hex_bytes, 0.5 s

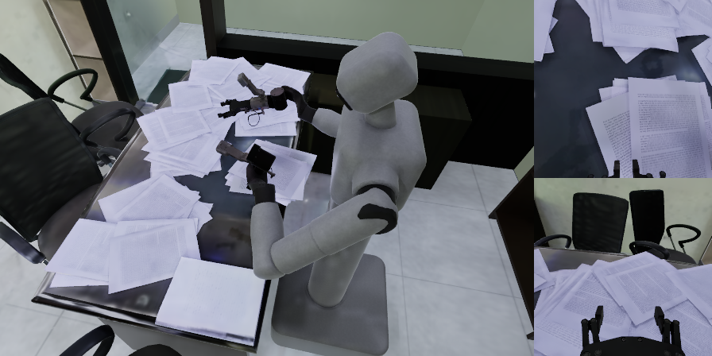R -188 840 1161, -97 25 7, 6 -4 100, 71. L -44 919 820, -14 88 45, 46 -35 82, 17. Camera 1005, 1 74 67, 100 -1 0

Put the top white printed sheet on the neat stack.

8008008008008008000007C88A48A1800803804C00
